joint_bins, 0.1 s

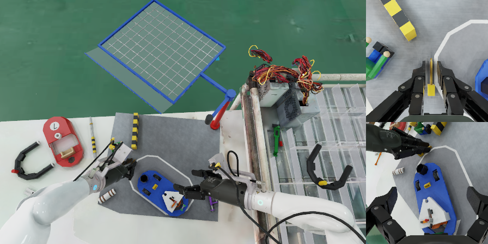R joints 87 -63 -69 26 -50 -63 37, 526 -2 141, 24 77 -58, 53 -61 -59, 98. L joints -90 73 75 -25 82 42 -44, 597 196 18, 40 -27 -88, -54 -84 2, 17. Camera 447 23 918, 34 -3 -94, 3 -100 4

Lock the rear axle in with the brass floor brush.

128 128 128 128 128 128 128 252 128 130 126 134 126 128 133 42
